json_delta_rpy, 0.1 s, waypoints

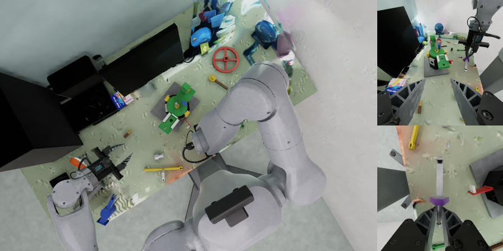R 198 -36 106, -1 4 -100, 99 -11 -1, 6. L 316 235 250, 18 -79 -58, -98 -21 0, 46. Camera 247 5 1154, 4 -2 -100, -50 -87 0

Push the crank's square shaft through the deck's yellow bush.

{"right": {"position": {"x": 0.1, "y": 1.0, "z": 43.5}, "rotation": {"roll": 0.9, "pitch": -1.0, "yaw": 0.5}, "grip": 0.00}, "left": {"position": {"x": 0.2, "y": -0.2, "z": -0.7}, "rotation": {"roll": 0.1, "pitch": -0.2, "yaw": -0.3}, "grip": 0.57}}
